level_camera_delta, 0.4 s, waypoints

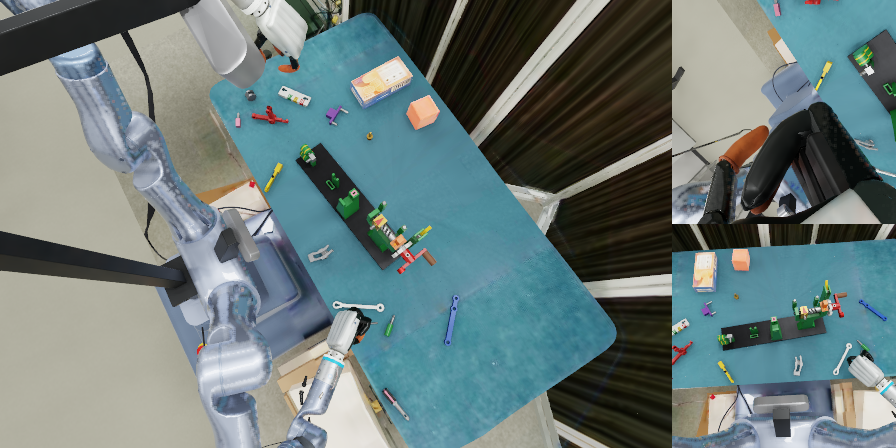R 81 982 -53, 35 93 6, -6 -4 100, 13, tips -34 96 109, -57 109 137, -43 77 79, -57 76 66, -73 78 56. L -144 649 529, -45 86 -25, 89 43 -15, 29, tips 13 93 120, 35 125 142, 30 83 80, 44 81 69, 59 84 56. Camera 1051, 0 97 24, 100 0 0

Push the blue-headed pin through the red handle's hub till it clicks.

R531437547500517548487t500500500 L500500500500500500503t500501499i500499500
